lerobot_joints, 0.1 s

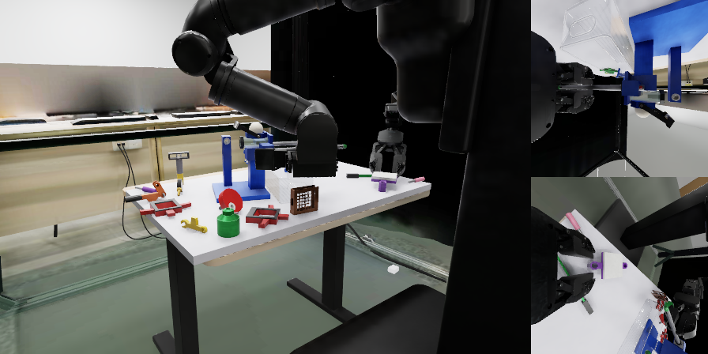R joints 99 -116 -52 -81 -26 -42 53, 259 -253 22, -38 60 -70, 84 54 0, 35. L joints -74 42 -147 -138 -170 -65 -79, 306 60 134, 80 -60 -6, 6 -2 100, 12. Camera -407 690 313, 79 -55 -26, -57 -82 0
{"right_j1.pos": 99.2, "right_j2.pos": -116.3, "right_j3.pos": -52.0, "right_j4.pos": -80.6, "right_j5.pos": -25.7, "right_j6.pos": -41.8, "right_j7.pos": 53.1, "right_grip.pos": 43, "left_j1.pos": -73.6, "left_j2.pos": 41.7, "left_j3.pos": -147.3, "left_j4.pos": -137.6, "left_j5.pos": -170.0, "left_j6.pos": -64.5, "left_j7.pos": -78.9, "left_grip.pos": 14}

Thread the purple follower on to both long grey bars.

{"right_j1.pos": 99.8, "right_j2.pos": -116.8, "right_j3.pos": -51.8, "right_j4.pos": -81.0, "right_j5.pos": -25.1, "right_j6.pos": -41.1, "right_j7.pos": 52.0, "right_grip.pos": 44, "left_j1.pos": -73.6, "left_j2.pos": 41.7, "left_j3.pos": -147.3, "left_j4.pos": -137.6, "left_j5.pos": -170.0, "left_j6.pos": -64.5, "left_j7.pos": -78.9, "left_grip.pos": 0}
